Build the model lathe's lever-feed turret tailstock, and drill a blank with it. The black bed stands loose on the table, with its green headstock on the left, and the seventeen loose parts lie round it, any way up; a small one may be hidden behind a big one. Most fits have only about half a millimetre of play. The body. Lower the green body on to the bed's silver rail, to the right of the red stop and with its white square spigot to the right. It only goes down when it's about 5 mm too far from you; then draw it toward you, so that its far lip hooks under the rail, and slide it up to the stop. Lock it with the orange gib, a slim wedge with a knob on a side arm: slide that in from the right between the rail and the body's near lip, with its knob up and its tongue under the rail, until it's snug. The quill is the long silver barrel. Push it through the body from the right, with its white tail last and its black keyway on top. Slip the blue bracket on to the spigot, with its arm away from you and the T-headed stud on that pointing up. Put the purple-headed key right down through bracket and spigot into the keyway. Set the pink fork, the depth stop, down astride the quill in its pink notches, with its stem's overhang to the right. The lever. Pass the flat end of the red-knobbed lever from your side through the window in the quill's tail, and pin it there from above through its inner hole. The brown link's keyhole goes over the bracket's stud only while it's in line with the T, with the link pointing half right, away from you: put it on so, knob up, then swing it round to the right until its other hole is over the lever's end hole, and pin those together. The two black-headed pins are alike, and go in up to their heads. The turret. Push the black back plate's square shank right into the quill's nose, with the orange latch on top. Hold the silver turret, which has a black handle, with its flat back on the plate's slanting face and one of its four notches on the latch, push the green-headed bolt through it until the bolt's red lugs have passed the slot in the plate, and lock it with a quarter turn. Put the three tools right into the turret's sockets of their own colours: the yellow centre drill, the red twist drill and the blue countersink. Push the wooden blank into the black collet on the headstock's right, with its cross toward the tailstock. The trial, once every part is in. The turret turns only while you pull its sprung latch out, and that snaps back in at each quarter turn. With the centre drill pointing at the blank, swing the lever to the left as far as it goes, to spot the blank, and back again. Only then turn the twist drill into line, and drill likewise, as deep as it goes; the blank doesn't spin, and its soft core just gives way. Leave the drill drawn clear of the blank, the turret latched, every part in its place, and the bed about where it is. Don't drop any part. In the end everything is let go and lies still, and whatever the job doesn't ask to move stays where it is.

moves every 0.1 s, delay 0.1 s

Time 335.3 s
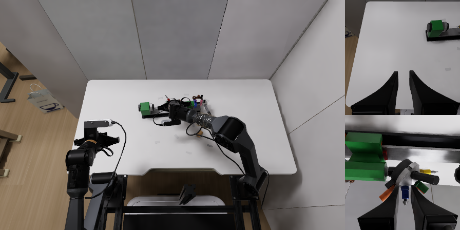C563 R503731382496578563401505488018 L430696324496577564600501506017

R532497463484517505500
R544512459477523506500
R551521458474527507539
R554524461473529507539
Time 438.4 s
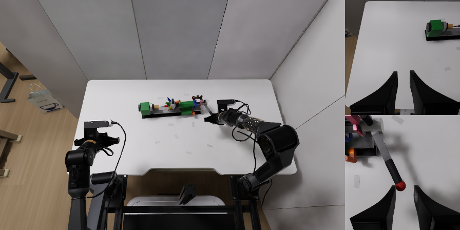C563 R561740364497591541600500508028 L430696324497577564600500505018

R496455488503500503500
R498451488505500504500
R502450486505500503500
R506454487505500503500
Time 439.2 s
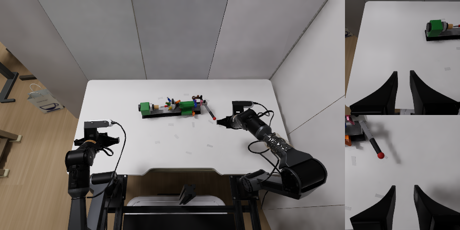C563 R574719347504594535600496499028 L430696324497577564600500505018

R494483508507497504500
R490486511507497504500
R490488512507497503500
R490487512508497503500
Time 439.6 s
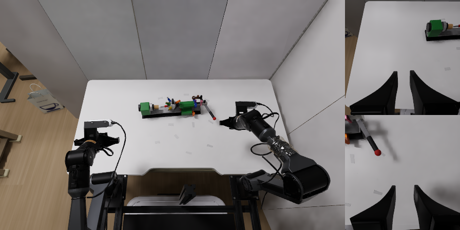C563 R575717346504594534600497498028 L430696324497577564600500505018

R489487513508497503500
R490488512507498503500
R492491510505498502500
R495494506504499502500
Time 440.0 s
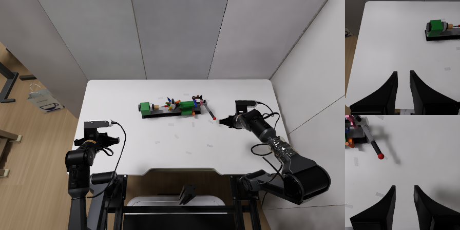C563 R574716348502593538600498499028 L430696324497577564600500505018

R497497503
R499499501
hold
hold
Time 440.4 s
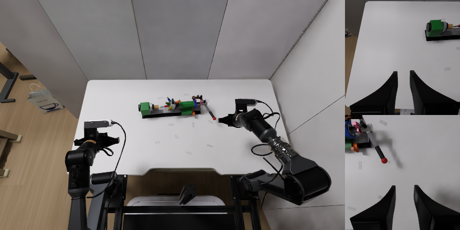C563 R573714349500591541600500500028 L430696324497577564600500505018

hold
hold
hold
hold
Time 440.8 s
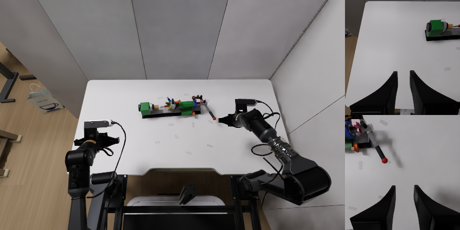C563 R573714349500591541600500500028 L430696324497577564600500505018

hold
hold
hold
hold
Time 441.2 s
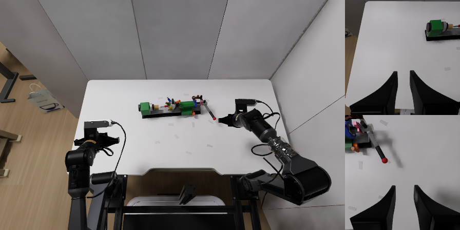C563 R573714349500591541600500500028 L430696324497577564600500505018

hold
hold
hold
hold
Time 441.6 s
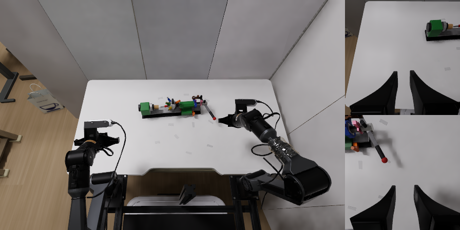C563 R573714349500591541600500500028 L430696324497577564600500505018

done
